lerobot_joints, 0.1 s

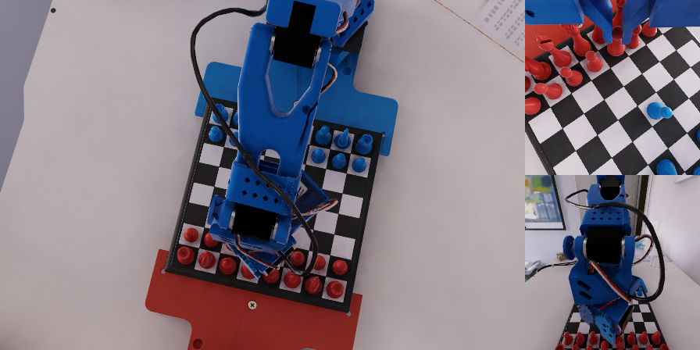R joints 3 37 -7 61 60, 245 -6 37, 0 1 -100, -62 -79 0, 5. Camera 329 11 701, -23 -5 -97, -20 98 0
{"j1.pos": 3.2, "j2.pos": 37.0, "j3.pos": -7.4, "j4.pos": 60.9, "j5.pos": 59.6, "grip.pos": 5}

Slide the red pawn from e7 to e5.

{"j1.pos": 3.8, "j2.pos": 31.1, "j3.pos": 3.3, "j4.pos": 55.9, "j5.pos": 53.3, "grip.pos": 1}
